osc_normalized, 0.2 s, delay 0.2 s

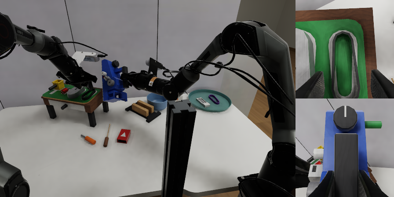R 432 38 220, 75 66 -6, 54 -65 -53, 20. L 464 205 179, 49 -24 -84, -46 -89 0, 45. Camera -224 70 498, 85 -16 -50, -18 -98 0

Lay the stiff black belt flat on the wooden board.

[-0.065, -0.061, -0.003, -0.200, 0.072, 0.005, 1.00, -0.079, -0.039, -0.064, 0.122, -0.134, -0.155, -0.81]
